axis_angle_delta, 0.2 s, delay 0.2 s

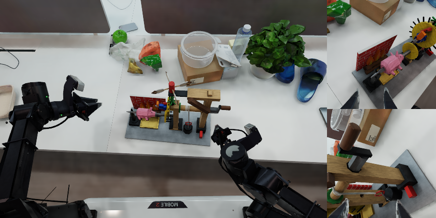R 252 -183 186, 87 10 -49, -38 -49 -78, 47. L 352 236 244, 49 -71 -51, -70 -66 26, 25. Camera -20 -14 863, 48 3 -88, -2 -100 -4

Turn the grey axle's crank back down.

right position: 1.1 -3.1 1.9; rotation: 1.00 -0.02 0.06 19.4; gripper: 4.2
left position: 0.0 0.0 0.0; rotation: -0.08 -0.13 -0.99 0.1; gripper: 2.6
